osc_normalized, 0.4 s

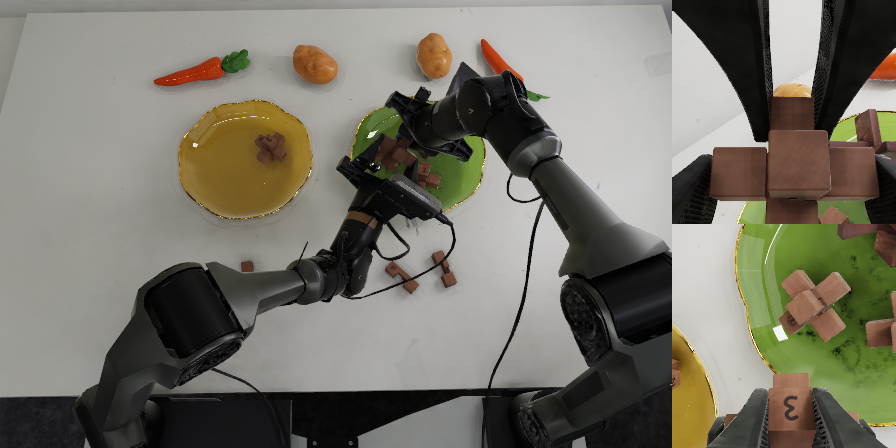R 412 -121 173, 34 28 -90, -43 -80 -41, 17. L 393 -101 151, 90 -42 -11, -42 -81 -41, 61. Camera 0 0 850, 37 -1 -93, -2 -100 0

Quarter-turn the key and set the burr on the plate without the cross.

[-0.009, -0.016, 0.033, -0.006, -0.004, 0.005, 0.35, -0.006, -0.009, 0.003, 0.000, 0.000, 0.000, 0.01]
